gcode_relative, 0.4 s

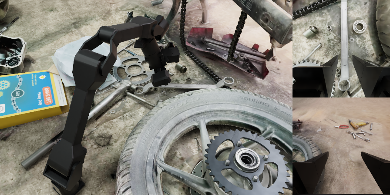R 351 -396 274, 75 2 -66, 1 -100 -2, 86. L 485 420 60, 25 -28 -93, -73 -68 1, 36. Camera -117 22 695, 54 44 -71, 63 -78 -1

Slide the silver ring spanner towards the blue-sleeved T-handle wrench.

T2 G91 G1 X-1.3 Y0.9 Z-14.8 A0.2 B-0.6 C-0.1 S36.4
